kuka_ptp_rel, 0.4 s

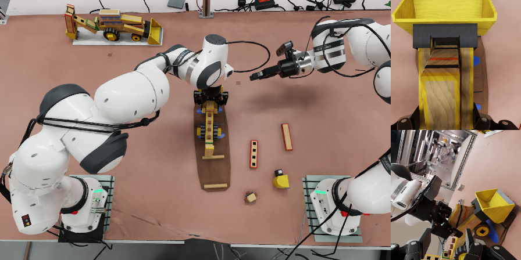R joints 10 31 -3 -119 82 92 -80, 475 -193 181, -22 97 -12, 35 -4 -93, 53. L joints -68 39 21 -90 -26 113 -35, 364 -10 107, -25 3 -97, -5 -100 -1, 68. Camera -49 27 1057, 31 3 -95, 0 -100 -3

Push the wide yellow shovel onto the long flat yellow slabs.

R: GRIP(52.7)
L: PTP_REL {A1 1.41, A2 1.10, A3 -0.67, A4 2.15, A5 -0.51, A6 -2.48, A7 0.21}
L: GRIP(80.1)
